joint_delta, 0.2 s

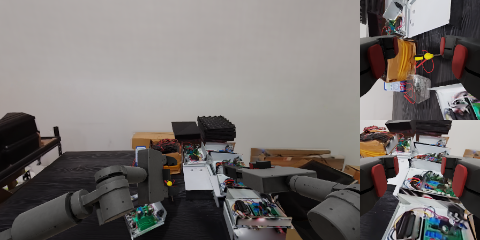R joints 141 -97 60 108 -5 -94 -158, 776 -258 203, 90 16 -41, 18 -98 0, 106. L joints -139 -96 154 -86 0 72 21, 828 29 119, 78 -32 -54, -58 -7 -81, 106. Torso joints 396. Base. Camera 116 1 607, 96 1 -28, 2 -100 3

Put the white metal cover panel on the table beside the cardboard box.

L490507503519477460579501 B500500500
